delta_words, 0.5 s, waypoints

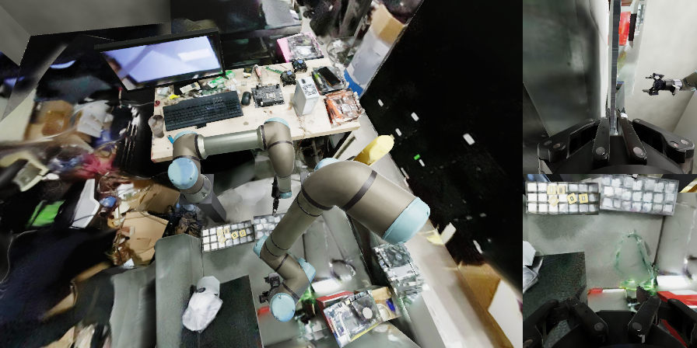R 84 1030 -137, 1 100 0, 98 -1 19, 88. L 110 1251 258, -17 0 -99, 0 -100 0, 11. Camera 971, 2 92 39, 100 -2 0

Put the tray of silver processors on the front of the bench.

R right 0 L left 69 up 170 near 20 cw 10 close 11
